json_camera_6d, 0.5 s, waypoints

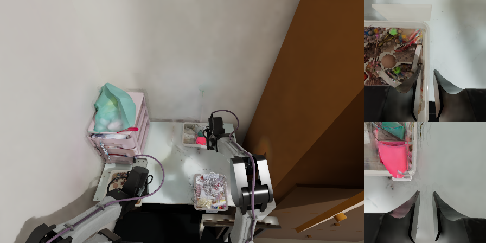R 160 124 966, 6 4 100, 100 0 -6, 20. L -179 293 853, 2 -5 100, 100 1 -2, 19. Camera 868, -1 -67 -74
{"right": {"position": [0.160, 0.124, 0.966], "rotation": [0.005, -0.999, 0.044, 0.998, 0.002, -0.064], "gripper": 0.020}, "left": {"position": [-0.179, 0.293, 0.853], "rotation": [0.010, -0.999, -0.047, 1.000, 0.011, -0.015], "gripper": 0.019}}

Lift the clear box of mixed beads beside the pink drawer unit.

{"right": {"position": [0.162, 0.146, 0.901], "rotation": [0.009, -0.998, -0.056, 0.999, 0.011, -0.031], "gripper": 0.020}, "left": {"position": [-0.179, 0.294, 0.853], "rotation": [0.010, -0.999, -0.047, 1.000, 0.010, -0.013], "gripper": 0.000}}
